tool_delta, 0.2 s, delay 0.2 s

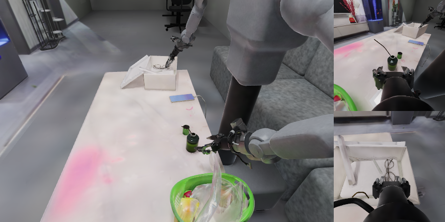R -8 640 1443, -54 84 4, 7 -1 100, 49. L 159 626 582, -54 61 58, 73 0 68, 87. Camera 713, 0 61 80, 100 0 0

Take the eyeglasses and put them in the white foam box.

R500500500500500500515 L499500500500500500501
